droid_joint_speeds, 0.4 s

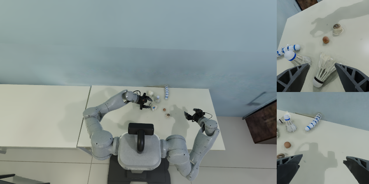R joints -110 -67 138 -114 -3 38 70, 362 -415 133, 76 28 -58, 36 -93 2, 79. L joints 33 -58 -14 -83 -19 4 -44, 440 -92 81, 6 -80 -60, -92 20 -35, 45. Camera -156 17 1245, 52 1 -85, 5 -100 2

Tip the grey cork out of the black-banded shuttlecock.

[0.00, 0.00, 0.00, 0.00, 0.00, 0.00, 0.00, 0.00, -0.39, -0.33, 0.20, 0.45, 0.20, -0.14, -0.54, 0.41]
